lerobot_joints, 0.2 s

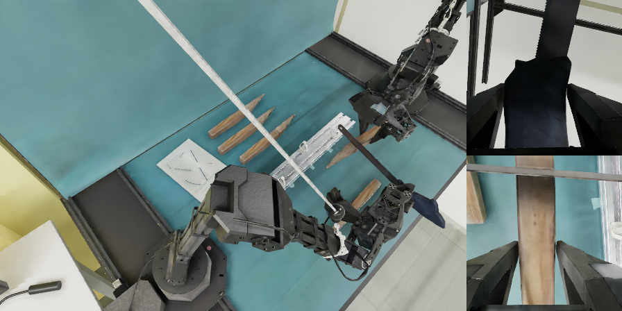R joints 13 0 16 -3 65 22, -77 -95 160, 2 16 -99, 99 -13 0, 27. L joints -42 19 28 -56 -59 -68, -233 -4 176, 5 -100 -6, 22 -5 97, 45. Camera -211 496 792, 42 -37 -83, -66 -75 0
{"right_j1.pos": 13.3, "right_j2.pos": 0.2, "right_j3.pos": 15.7, "right_j4.pos": -3.3, "right_j5.pos": 65.1, "right_j6.pos": 22.0, "right_grip.pos": 41, "left_j1.pos": -42.4, "left_j2.pos": 19.0, "left_j3.pos": 28.3, "left_j4.pos": -56.2, "left_j5.pos": -58.7, "left_j6.pos": -68.1, "left_grip.pos": 69}

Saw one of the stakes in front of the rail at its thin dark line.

{"right_j1.pos": 13.3, "right_j2.pos": -0.3, "right_j3.pos": 16.3, "right_j4.pos": -3.4, "right_j5.pos": 64.2, "right_j6.pos": 22.1, "right_grip.pos": 0, "left_j1.pos": -43.8, "left_j2.pos": 19.8, "left_j3.pos": 28.8, "left_j4.pos": -56.4, "left_j5.pos": -58.3, "left_j6.pos": -68.1, "left_grip.pos": 0}
